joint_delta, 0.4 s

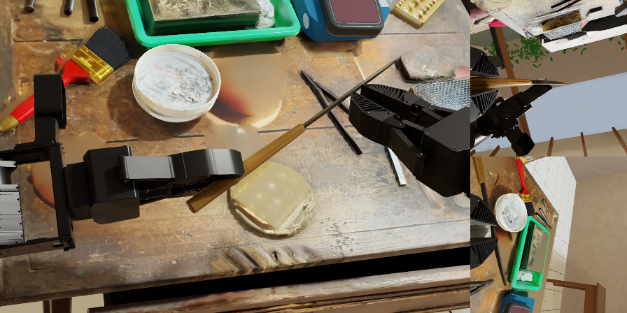R joints 59 -135 -54 -88 -105 7 18, 651 -94 192, 57 73 -38, 77 -63 -4, 14. L joints 92 126 75 -99 153 10 -31, 548 25 149, 42 -90 14, -28 2 96, 14. Camera 129 51 730, 60 -4 -80, 21 -96 20

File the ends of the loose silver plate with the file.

R500500500500500500500494 L495558509571514522498486
